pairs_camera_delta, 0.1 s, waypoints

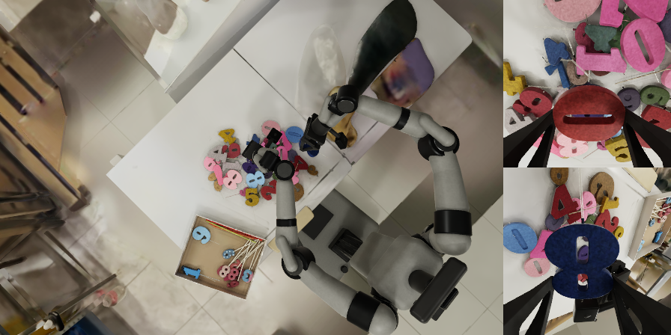R 184 -89 1174, -37 43 82, -31 78 -55, 63. L 28 -42 1282, -4 -3 100, 83 56 5, 69. Camera 1366, 0 -6 -100

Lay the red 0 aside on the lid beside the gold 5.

R: position x=+0 y=+1 z=+0 rotation rx=+0.0 ry=-0.2 rz=+0.0 grip=-41 | L: position x=+0 y=+1 z=-1 rotation rx=+0.5 ry=-0.1 rz=+0.1 grip=-41
